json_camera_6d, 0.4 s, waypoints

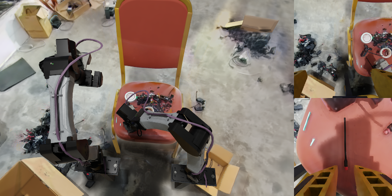R -75 144 967, -18 21 96, 89 -38 25, 25. L -257 -77 762, 1 5 100, 100 8 -1, 94. Camera 932, 2 -52 -85
{"right": {"position": [-0.075, 0.144, 0.967], "rotation": [-0.419, -0.901, 0.113, 0.890, -0.382, 0.249], "gripper": 0.025}, "left": {"position": [-0.257, -0.077, 0.762], "rotation": [0.077, -0.996, 0.052, 0.997, 0.076, -0.010], "gripper": 0.094}}

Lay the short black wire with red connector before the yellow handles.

{"right": {"position": [-0.074, 0.149, 0.978], "rotation": [-0.417, -0.902, 0.114, 0.891, -0.381, 0.248], "gripper": 0.024}, "left": {"position": [-0.257, -0.077, 0.762], "rotation": [0.077, -0.996, 0.052, 0.997, 0.076, -0.010], "gripper": 0.094}}
